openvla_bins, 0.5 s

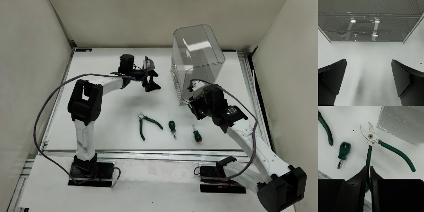R 158 18 834, -39 -18 90, 83 -49 26, 6. L -9 -139 984, 95 0 31, 17 85 -50, 83. Camera 913, -1 -47 -88

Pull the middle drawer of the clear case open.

128 128 128 128 128 128 0 178 120 133 129 129 130 255
